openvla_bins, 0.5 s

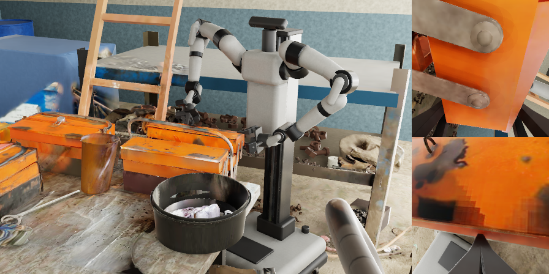R -85 -32 2140, -1 82 -57, -95 17 27, 0. L 149 8 2023, -86 -5 51, -12 -94 -30, 60. Camera 887, 0 -94 -34

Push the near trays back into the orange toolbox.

127 125 123 128 127 128 0 118 137 105 128 128 127 115
